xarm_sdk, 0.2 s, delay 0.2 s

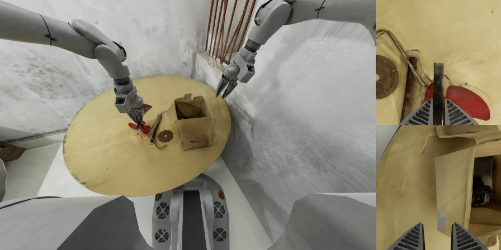R 566 -172 242, 9 25 -96, -8 97 24, 36. L 458 302 141, -2 6 -100, -6 100 6, 12. Base. Head 0 50. Camera 44 25 598, 64 -1 -77, -1 -100 1
right.set_servo_cartesian([565.7, -172.0, 241.9, 165.9, 6.2, -176.6])
right.set_gripper_position(256)
left.set_servo_cartesian([457.6, 301.5, 140.9, 176.4, -0.7, -176.5])
left.set_gripper_position(82)
base.move(0.0, 0.0, 0.0)
head.move(0.0, 50.4)

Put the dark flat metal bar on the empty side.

right.set_servo_cartesian([565.6, -172.0, 241.8, 165.9, 6.2, -176.6])
right.set_gripper_position(258)
left.set_servo_cartesian([429.0, 400.7, 138.9, 170.4, -0.8, -174.1])
left.set_gripper_position(34)
